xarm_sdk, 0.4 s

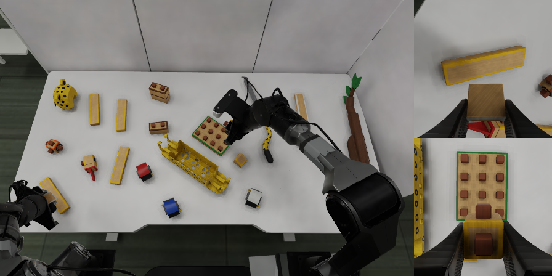R 379 -82 149, 26 30 -92, 81 -59 4, 31. L 167 433 98, 42 16 -90, 67 61 42, 31. Camera 4 -2 856, 43 -1 -90, 2 -100 2
right.set_servo_cartesian([378.5, -81.6, 149.5, 177.3, -23.2, 55.1])
right.set_gripper_position(263)
left.set_servo_cartesian([167.5, 432.6, 97.9, 154.9, 8.5, 128.5])
left.set_gripper_position(265)

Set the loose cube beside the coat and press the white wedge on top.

right.set_servo_cartesian([362.6, -24.3, 154.3, 177.3, -23.4, 61.6])
right.set_gripper_position(0)
left.set_servo_cartesian([167.6, 432.4, 98.0, 154.9, 8.6, 128.5])
left.set_gripper_position(0)
